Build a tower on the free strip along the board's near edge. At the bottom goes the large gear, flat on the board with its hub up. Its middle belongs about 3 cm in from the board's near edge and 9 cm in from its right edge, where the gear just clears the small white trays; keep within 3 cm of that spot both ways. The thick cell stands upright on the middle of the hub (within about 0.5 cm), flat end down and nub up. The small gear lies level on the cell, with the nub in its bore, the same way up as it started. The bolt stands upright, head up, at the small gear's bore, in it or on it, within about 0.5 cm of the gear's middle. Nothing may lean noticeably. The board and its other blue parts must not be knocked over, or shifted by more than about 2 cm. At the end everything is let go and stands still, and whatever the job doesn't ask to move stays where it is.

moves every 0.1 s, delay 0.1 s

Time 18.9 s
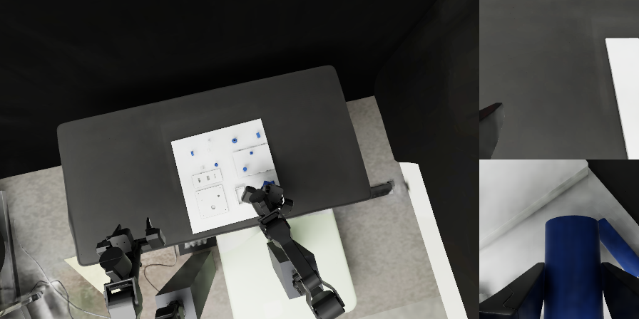C582 R524788264500581559584532455030 L417736235485565574597497523086

R500501500500547535500
R500500500501546535500
R500500500501547536500
R500500500501547536500
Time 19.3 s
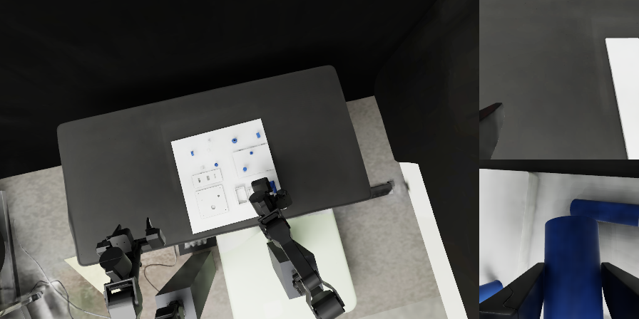C582 R524788264501581559518558420030 L417736235485565574597497523086

R500500500501546535500
R500501500500546535500
R500500500500528521500
R500500500500509507500
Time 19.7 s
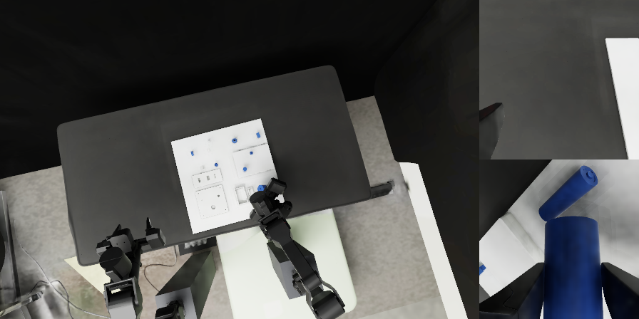C582 R525788264502581559446550432030 L417736235485565574597497523086

hold
hold
hold
hold
